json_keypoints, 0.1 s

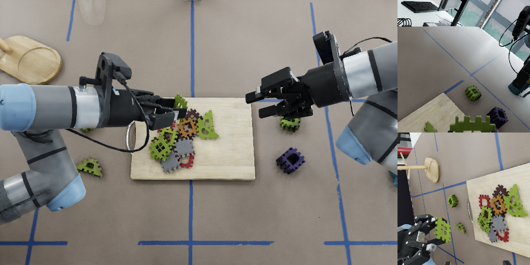R 465 -143 243, -3 82 -57, -16 -56 -81, 62. L 476 25 209, 24 -82 -52, -72 -51 47, 47. Camera 195 -17 815, 35 -1 -94, -1 -100 1
{"right": {"points": [468.2, -241.7, 311.4, 471.6, -119.8, 276.6, 458.3, -165.7, 210.3]}, "left": {"points": [448.2, 123.0, 272.3, 452.4, 7.8, 225.1, 500.6, 41.8, 193.7]}}

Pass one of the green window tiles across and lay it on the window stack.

{"right": {"points": [444.0, -204.3, 316.6, 452.3, -79.2, 335.1, 433.2, -92.8, 257.3]}, "left": {"points": [439.7, 124.3, 302.8, 429.1, 2.5, 289.7, 477.8, 12.3, 269.3]}}
